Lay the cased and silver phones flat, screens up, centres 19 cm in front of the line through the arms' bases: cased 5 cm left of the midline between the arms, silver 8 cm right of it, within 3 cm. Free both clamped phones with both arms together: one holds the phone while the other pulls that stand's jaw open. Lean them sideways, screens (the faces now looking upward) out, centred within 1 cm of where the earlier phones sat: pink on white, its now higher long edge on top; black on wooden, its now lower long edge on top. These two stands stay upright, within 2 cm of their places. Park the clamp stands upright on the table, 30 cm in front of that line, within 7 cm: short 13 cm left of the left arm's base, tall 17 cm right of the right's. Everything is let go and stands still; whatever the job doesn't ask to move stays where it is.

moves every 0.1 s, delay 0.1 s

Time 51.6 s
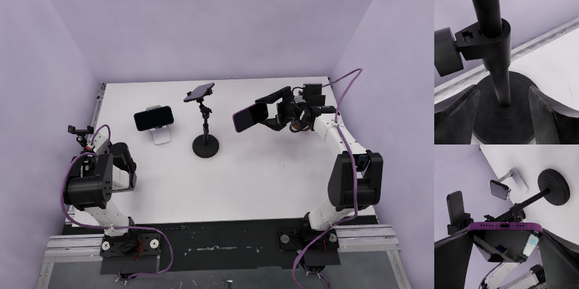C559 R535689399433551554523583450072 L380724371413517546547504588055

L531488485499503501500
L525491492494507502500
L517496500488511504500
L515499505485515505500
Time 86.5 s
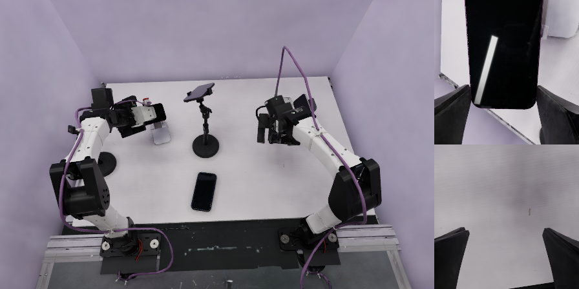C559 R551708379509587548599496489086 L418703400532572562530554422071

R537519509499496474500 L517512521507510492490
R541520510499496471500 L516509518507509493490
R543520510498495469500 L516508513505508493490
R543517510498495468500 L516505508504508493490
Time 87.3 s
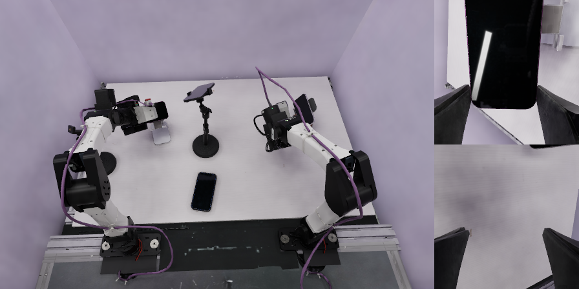C559 R569715382543574552586449501086 L418708407536568564527558423071

R540507507498498466500 L513501502502506494490
R539505508497499466500 L511499500501505495490
R538503508496500467500 L507497500501503496490
R534504515497501474500 L505498499500502498490
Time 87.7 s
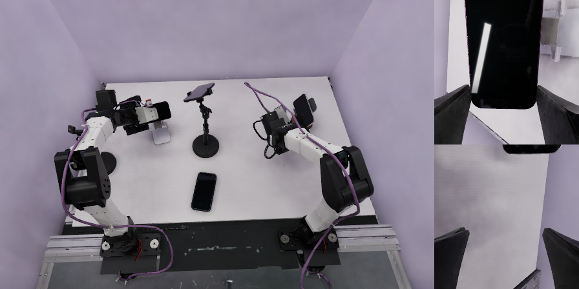C559 R576717384557562554571430505086 L421709408541565563526558423071

R529504519498502481500 L502499499
R523505521499502487500
R518505519499502491500
R513503515500502493500
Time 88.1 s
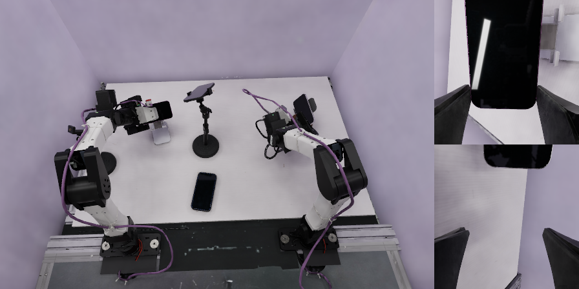C559 R584719389567552553557418508086 L422708408544564563526558423071

R511501515501502495500
R510499515502502495500
R510499516502502496500
R510500516502502496500
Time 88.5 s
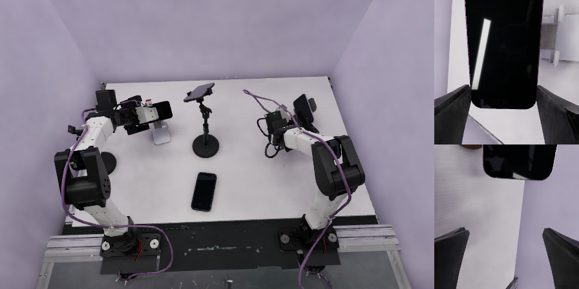C559 R586720391568551553555417509086 L422708408544564563526558423071

R510501515502503497500
R509501515501503497500
R508501512501503497500
R507501510501502497500 L499499501
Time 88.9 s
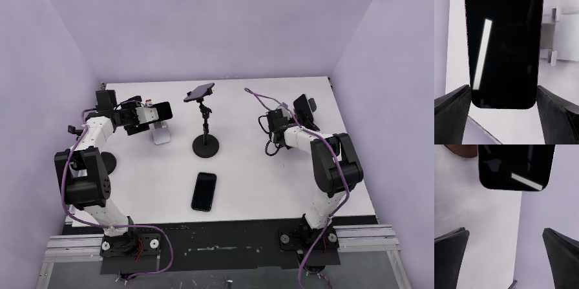C559 R587720394569550553554416508086 L422709407544564562526558422071

R506501507501502498500 L499499502
R506501505501502498500 L499498502
R506502505501502498500 L498498502
R506502505501502498500 L498498502
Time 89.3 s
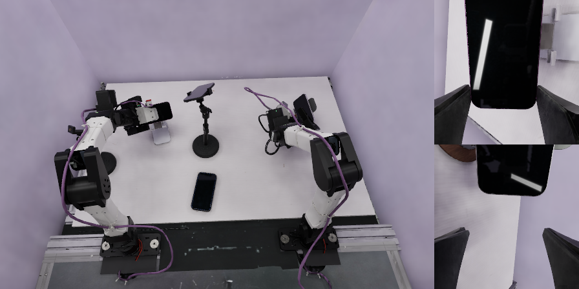C559 R587720395569549553554416508086 L422709407544565562526557422071

R505502504500502498500 L499498502
R504500503 L499499502
R502498502
R501497501
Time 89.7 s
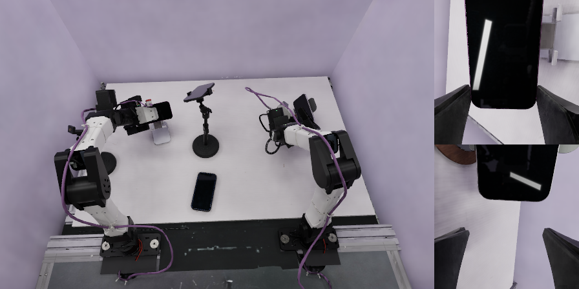C559 R588721396570549553553416508086 L422708408544564563526558422071

R501498499
hold
hold
hold
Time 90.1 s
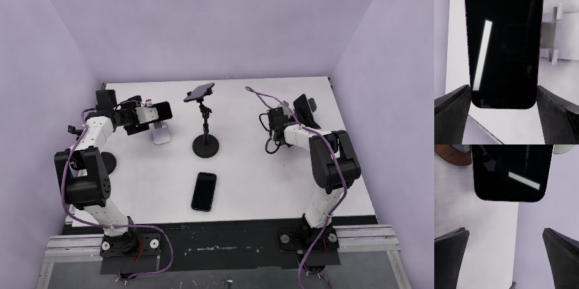C559 R588720396570548552553415507086 L422709408544565562526558422071

R501499505501500500500 L499504503
R502498511 L498508506501501500490
R503498516502501500500 L498513507
R504498519 L499515508
R503500519 L501513503
R501501518 L503512498
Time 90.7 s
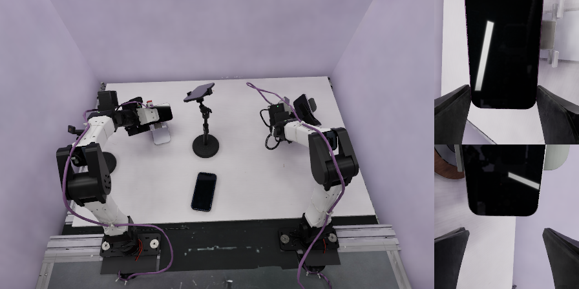C559 R589719401571547552553415504086 L422712409544565562525557422071

R500502517 L504513493
R499502516 L504514489
R499503510 L503509491
R499502509 L502503494
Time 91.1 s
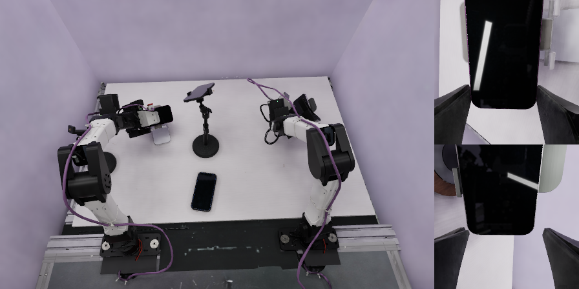C559 R590719406572546552552415504086 L422716409544565562525558422071

R499503508 L502502494
R499503508 L501502493
R500504509 L501503493
R500504508 L502502493
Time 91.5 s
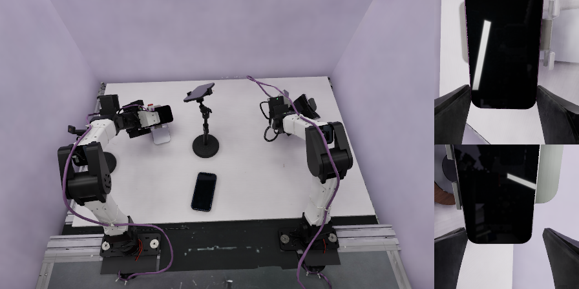C559 R590719409572546553552415503086 L422716409544564563525558423071

R499504506 L502502493
R499504505 L502502495
R498504504 L500499498
R498504504 L500498499
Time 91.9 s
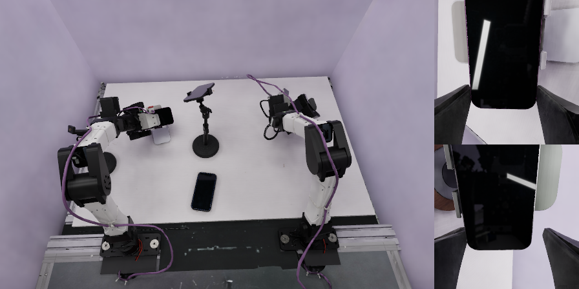C559 R590719411572545553552415503086 L422717408544565562525558422071

R499505503 L500498500
R499505501 L501498500
R499505500 L501498500
R499505500 L500498500
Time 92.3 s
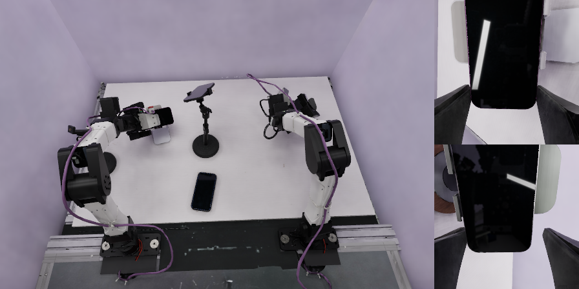C559 R590719411572545553552415503086 L422717407544564562525558422071

R499505500
R499505500
R499504500
R498504500
R498502500
R498502500
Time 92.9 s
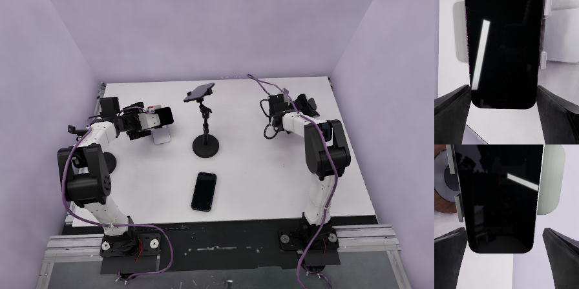C559 R590719411572546553552415504086 L422716407544564563525558423071

hold
hold
hold
hold
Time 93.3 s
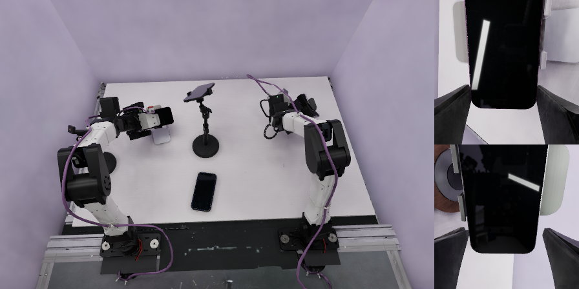C559 R590720411571547552553415505086 L422716407544564563525558423071

hold
R500499500501501499460 L501500500500500500516
R500499500501501499460 L501500500500500500516
R500499500501501499460 L500500500500500500515
R501499500501501500460
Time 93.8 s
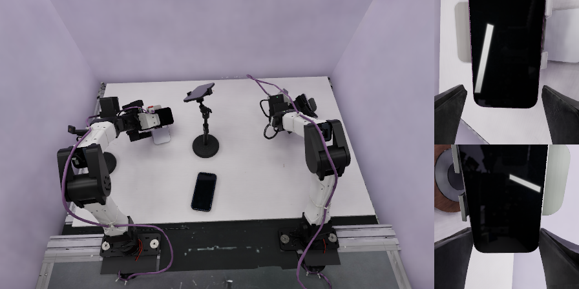C559 R590720411571547552553415505071 L422716407544564563525559423085

R501499500501501500460 L500504500
R501499500501501500460 L501504500
L501504499
L499504500
L499504500
L496499495
L493495490
R504490499 L487486481
R507481499502500500490 L482478473
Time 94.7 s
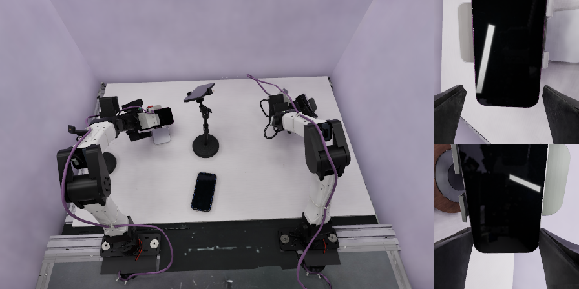C559 R590720411571547552553415505071 L422715407544564563525559423086

R502470498 L490468471496496496500
R497459498 L504465472492492492500
R484457491502499503490 L519469477488489488500
R472457485505499506490 L525470482486486485500
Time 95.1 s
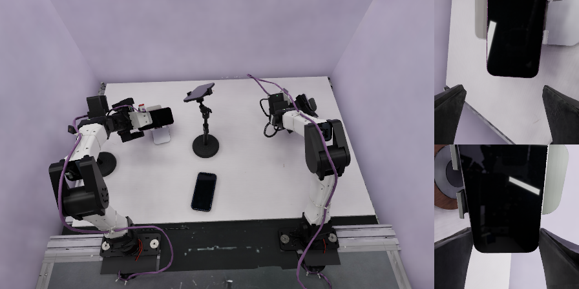C559 R590718411571548551552415507071 L418705401543563565530558425086

R470463483506499507490 L523478485487486487500
R466476476505499510490 L520482485487485488500
R467487470504500512490 L516483485487483489500
R469494465503500514490 L516480487487483489500
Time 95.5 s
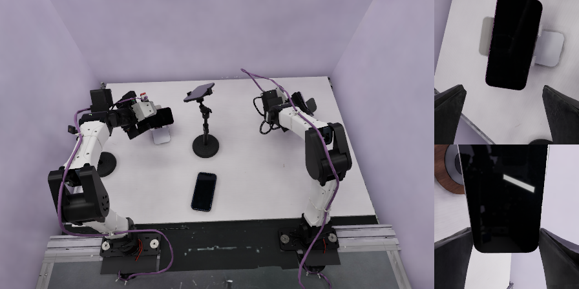C559 R581712407568552552557418507071 L426698398545562564543547423086

R467497461503500516490 L518476488488482489500
R467501457502500517490 L517474488489482490500
R468505455500500517490 L517476487489482490500
R469508454499501516490 L516477486489482490500
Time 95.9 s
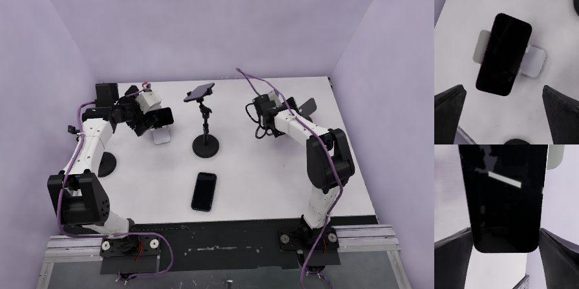C559 R572712398561559553567426505071 L434691396545563564557535426086

R468509453498501516490 L516477486489481489500
R468508453498501516490 L515477486489481489500
R468507453498501517490 L516477487490481489500
R469506453498501517490 L516476487490481489500
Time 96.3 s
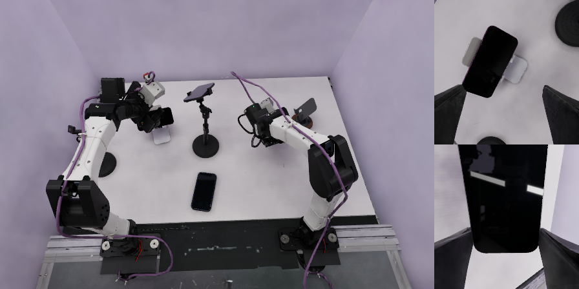C559 R561715387552568552577436506071 L440684394544563564569522431086

R470506453498502517490 L515477487490481490500
R470507453497502516490 L515476486490481490500
R470507452496502516490 L514476486491481490500
R471508452496502515490 L514477486491481490500
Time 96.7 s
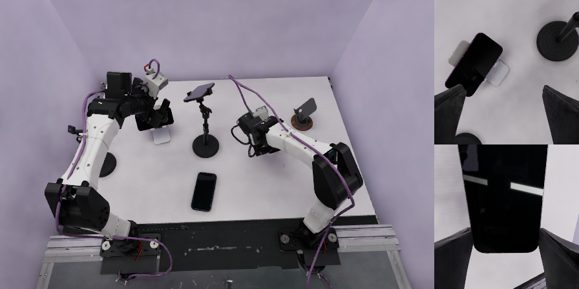C559 R551716376542575552585448506071 L447677391542563565579510439086

R472507451496502515490 L514478486491480489500
R473506450496502515490 L514477486491480489500
R474505451495502515490 L514477487491480489500
R474505451495502516490 L513477487492481490500
